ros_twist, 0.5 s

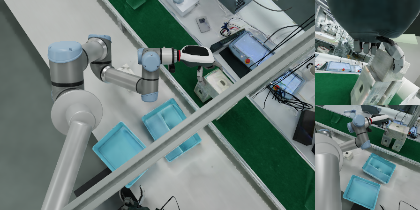R -25 -11 135, 31 95 3, -95 30 7, 96, tips 39 54 200, 47 167 207, 32 113 125, 3 132 142, -23 143 118. L 611 260 398, 9 -83 -55, 99 11 -2, 88, tips -28 64 201, -35 167 209, -19 114 125, -3 124 104, 16 127 84. Camera 152 3 1516, 14 23 -96, 86 -51 0

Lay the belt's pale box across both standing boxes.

right_twist: {linear: {x: 0.000, y: 0.000, z: 0.000}, angular: {x: 0.00, y: 0.00, z: 0.00}}
right_gripper: {position: 0.096}
right_thumb: {thumb_x: 0.000, thumb_y: 0.000, thumb_z: 0.000}
right_index: {index_x: 0.000, index_y: 0.000, index_z: 0.000}
right_middle: {middle_x: 0.000, middle_y: 0.000, middle_z: 0.000}
right_ring: {ring_x: 0.000, ring_y: 0.000, ring_z: 0.000}
right_little: {little_x: 0.000, little_y: 0.000, little_z: 0.000}
left_twist: {linear: {x: 0.002, y: 0.000, z: 0.015}, angular: {x: 0.00, y: 0.00, z: 0.00}}
left_gripper: {position: 0.096}
left_thumb: {thumb_x: 0.000, thumb_y: 0.000, thumb_z: 0.000}
left_index: {index_x: -0.001, index_y: 0.002, index_z: 0.000}
left_middle: {middle_x: 0.000, middle_y: 0.000, middle_z: 0.000}
left_ring: {ring_x: 0.000, ring_y: 0.000, ring_z: 0.000}
left_little: {little_x: 0.000, little_y: 0.000, little_z: 0.000}
